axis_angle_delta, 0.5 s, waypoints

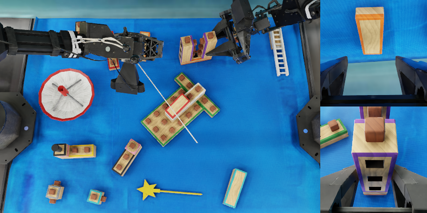R 240 -125 51, -18 84 -51, 98 21 -2, 31. L 242 75 58, 51 -6 -86, 13 99 0, 55. Camera -174 -5 791, 30 2 -95, 2 -100 -2

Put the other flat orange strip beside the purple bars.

right position: 0.0 0.0 0.0; gripper: 0.0
left position: 1.2 0.0 -2.8; rotation: -0.11 0.47 0.87 0.7; gripper: 5.5
